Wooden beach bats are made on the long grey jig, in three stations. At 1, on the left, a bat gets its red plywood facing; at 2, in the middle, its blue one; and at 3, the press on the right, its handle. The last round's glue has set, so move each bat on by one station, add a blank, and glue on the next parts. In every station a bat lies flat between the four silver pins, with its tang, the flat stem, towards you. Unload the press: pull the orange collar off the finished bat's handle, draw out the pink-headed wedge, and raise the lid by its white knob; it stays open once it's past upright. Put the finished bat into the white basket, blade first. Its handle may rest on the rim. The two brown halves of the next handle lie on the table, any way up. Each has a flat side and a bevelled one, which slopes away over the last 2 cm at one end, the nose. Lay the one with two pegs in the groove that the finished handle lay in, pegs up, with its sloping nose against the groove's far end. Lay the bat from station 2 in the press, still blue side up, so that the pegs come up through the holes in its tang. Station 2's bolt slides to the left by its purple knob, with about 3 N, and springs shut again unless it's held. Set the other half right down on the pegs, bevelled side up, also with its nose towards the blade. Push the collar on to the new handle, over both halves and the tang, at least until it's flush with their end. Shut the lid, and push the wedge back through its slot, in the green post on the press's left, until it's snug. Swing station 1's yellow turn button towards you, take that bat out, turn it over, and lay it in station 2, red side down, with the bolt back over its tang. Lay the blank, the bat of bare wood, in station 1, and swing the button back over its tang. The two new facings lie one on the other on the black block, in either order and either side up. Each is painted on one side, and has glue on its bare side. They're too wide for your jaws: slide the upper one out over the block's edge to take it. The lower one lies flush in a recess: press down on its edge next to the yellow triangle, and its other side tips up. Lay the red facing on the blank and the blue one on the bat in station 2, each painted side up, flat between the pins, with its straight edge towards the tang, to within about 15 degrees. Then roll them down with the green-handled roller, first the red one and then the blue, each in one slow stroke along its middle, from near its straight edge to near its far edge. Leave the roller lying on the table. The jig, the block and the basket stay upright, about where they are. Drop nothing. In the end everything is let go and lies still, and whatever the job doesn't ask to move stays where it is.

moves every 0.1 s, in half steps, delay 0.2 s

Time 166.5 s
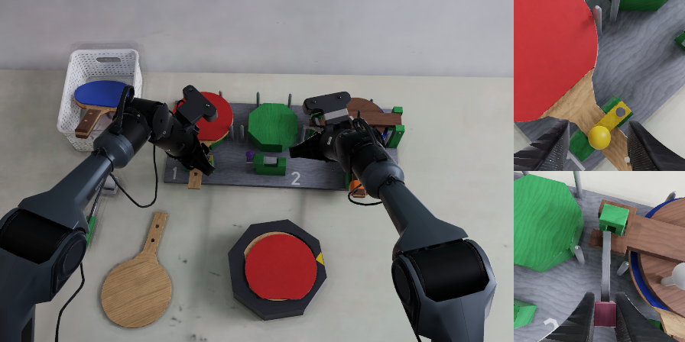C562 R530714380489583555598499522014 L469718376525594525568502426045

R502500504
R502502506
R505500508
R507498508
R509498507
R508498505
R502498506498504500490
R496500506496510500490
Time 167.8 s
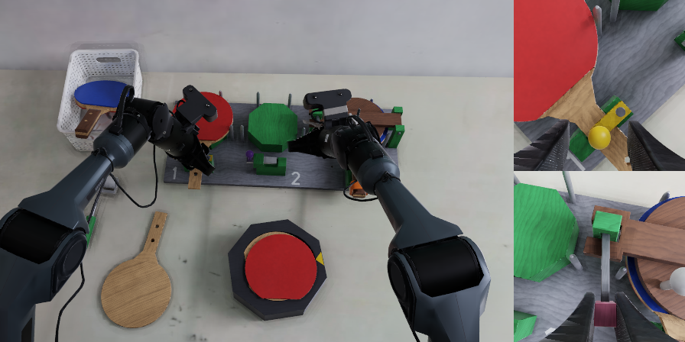C562 R530714382492583555599501514014 L469718376525594525568502426045

R489498509498522500490
R491498513498518498490
R495498514500516496490
R499496516498510496490
R503496516494506496490
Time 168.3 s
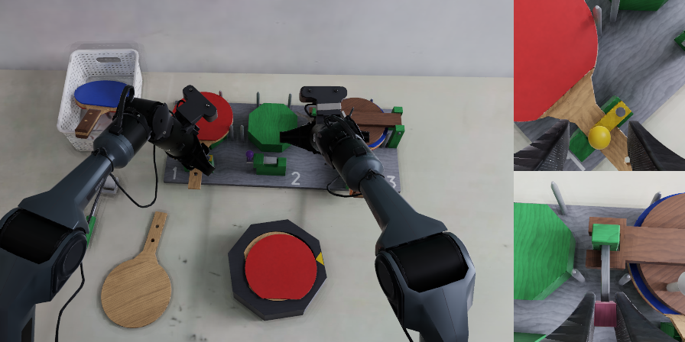C562 R528714385499583556600501500013 L469718376525594525568502426045

R503496512494504496490
R501496508494502496490
R503496508494502498490
R503496510494500498490
R503496510494500498490
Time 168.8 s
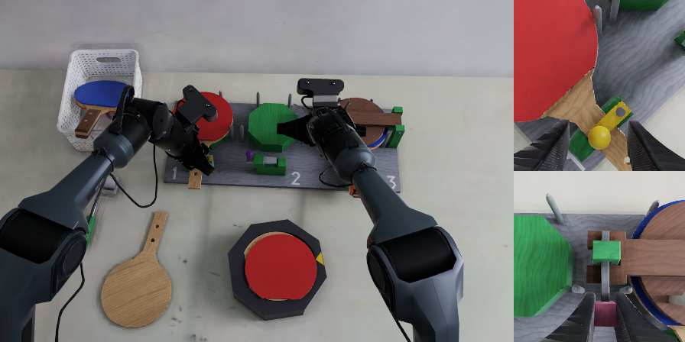C562 R528714388502584554600500496013 L469718376525594525568502426045

R503496508
R502496504
R502498504
R502498504
R500498504
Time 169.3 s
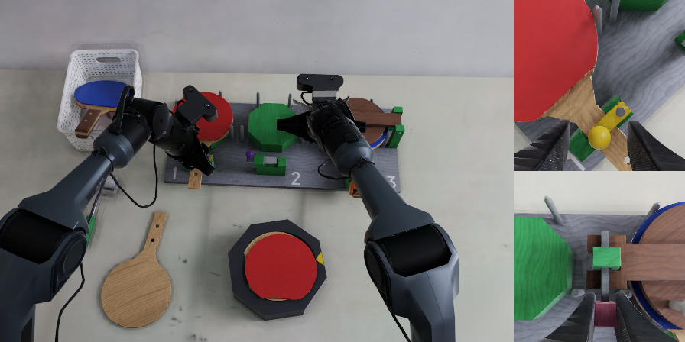C562 R528714389503586551600500495013 L469718376525594525568502426045

R502498504
R502498502
R500498502
hold
hold
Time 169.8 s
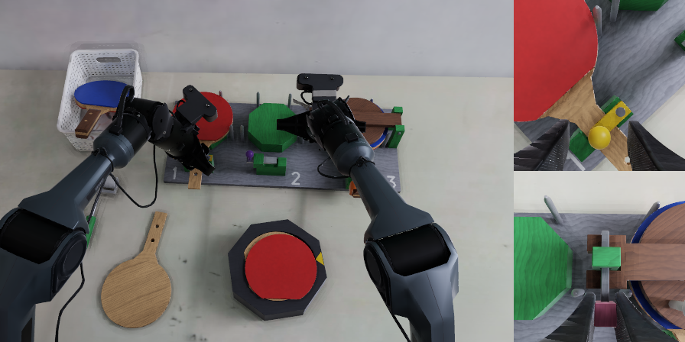C562 R528714389503586551600499495013 L469718376525594525568502426045

hold
hold
hold
L500500500500500500482
L500500500500500500482
L500500500500500500489
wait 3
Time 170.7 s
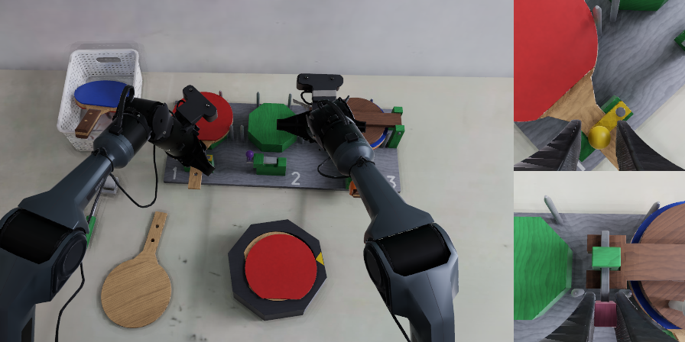C562 R528714389503586551600499495014 L469718376525594525568502426028

hold
L501500492
L505498484
L507498480
L509496481502502498500
L507494485
L509494483
L511494481
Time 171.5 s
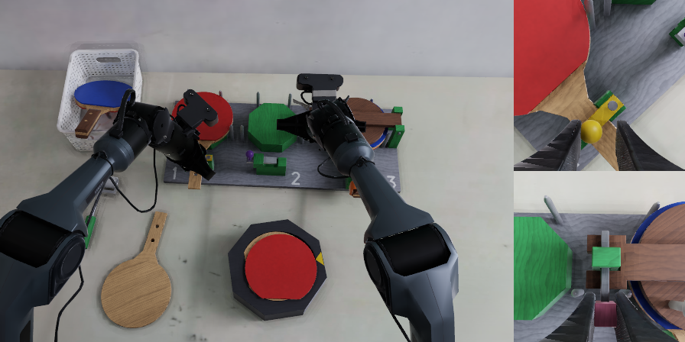C562 R528714389503586551600499495014 L469719374525594525568502426027

L515496479
L520496477
L526496474
L524496476
L529496478498504496500
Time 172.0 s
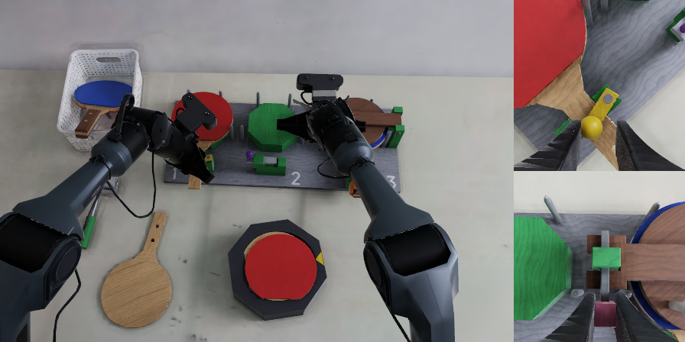C562 R528714389503586551600499496014 L469719373525593526568502426027

L529496482498502494500
L525496484
L527496486
L527496488
L527496488
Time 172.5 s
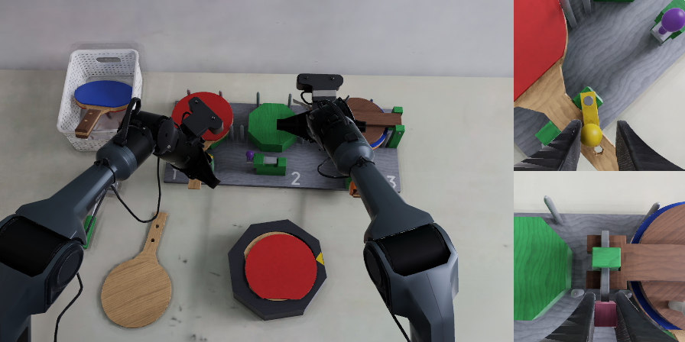C562 R528714389503586551600499496014 L472719370526593525567501426027

L521496491
L516496495
L512496497
L512496497
L512496497
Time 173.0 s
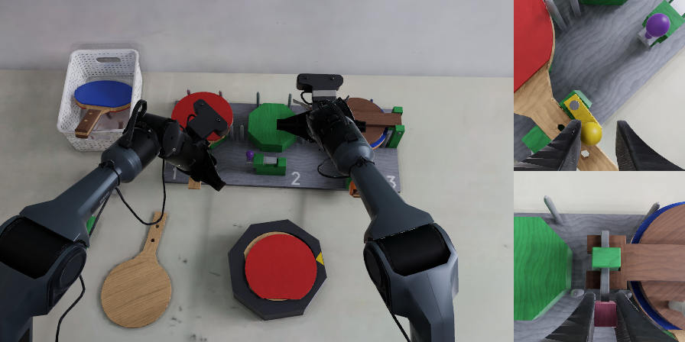C562 R528714389503586551600499496014 L474719369526593524567500426027

L512496497
L510496497
L508498497
L506498498
L506498498
L506498498
L506498498
L504498500
L504498500
L504498498
L504498498
hold
L504498498
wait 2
R500498500500500500533 L492480497500498500516
R500498500500500500533 L480458493500496500516
R502500500498500500525 L475458490502484502510
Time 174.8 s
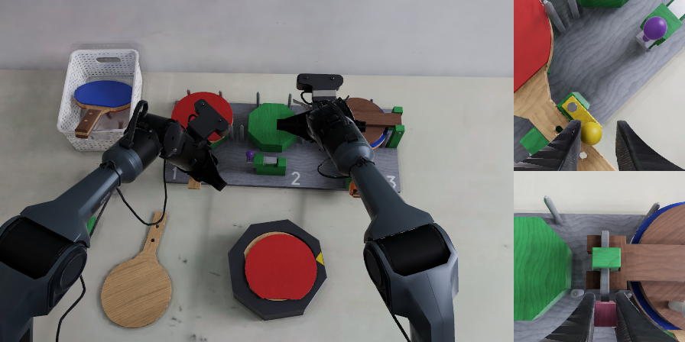C562 R528714389503586551600499496014 L475719369526593524567500426027

R505504492496502498506 L465470490502474504500
R502482474494502498500 L461498491502464506500
R499460456494500498500 L460514495504458506500
R499454454 L460518503506464506500
R495440450 L460516505506466506500
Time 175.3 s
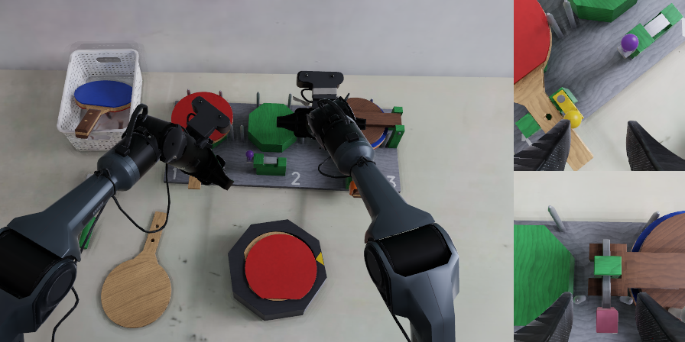C562 R528713390502585553600500496045 L477710365528592528574499432043

R492438444496502498500 L460514505508466503500
R492440440 L460512503508466503500
R495462456 L458514501508462503500
R498484472 L456516497510458501500
R499502484 L454520495510452499500
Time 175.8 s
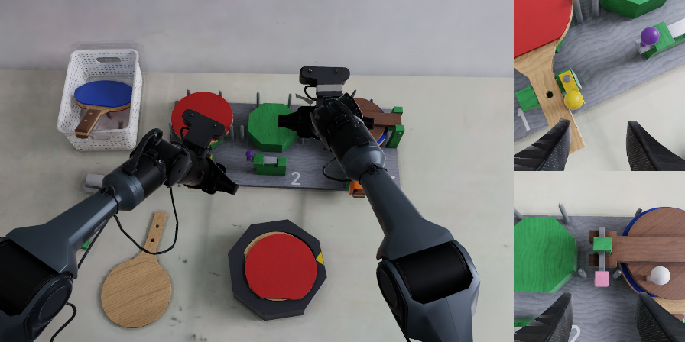C562 R528699381503585553600499496045 L475713362520590538588500453043

R501506486 L453520493512450499500
R499504488 L454520497512454499500
R499504488 L454522501512458499500
R499504490 L459528513510468499500
R500502494 L463530522508478501500
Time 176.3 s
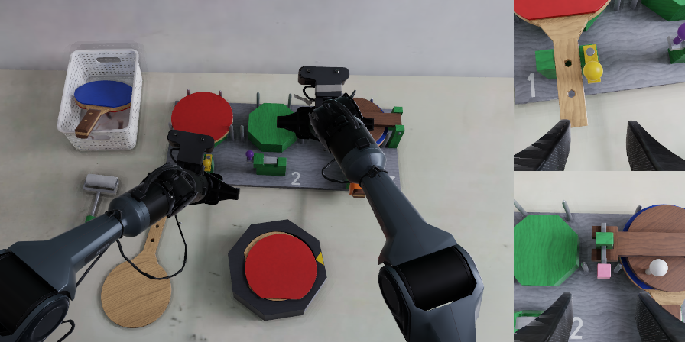C562 R527698380503585552600499496045 L472716358510587548598499481043

L468528524506486504500
L470532524505492508500
L467534522503496510500
L467532522501498510500
L469530522501498508500
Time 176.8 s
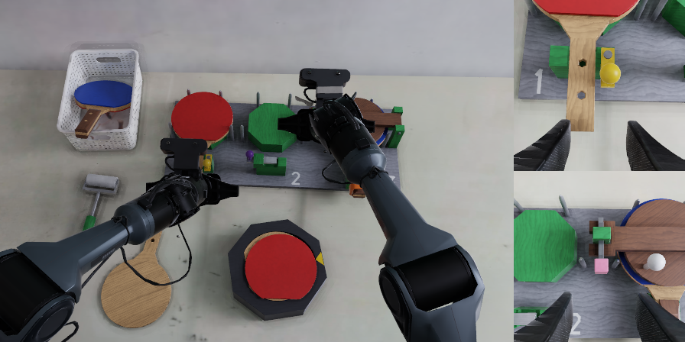C562 R528698379504586551600498495045 L471718359507585553600496494043

L468530524501496508500
L468528526503496508500
L468522524503498508500
L469514522503498508500
L467514518501498508500
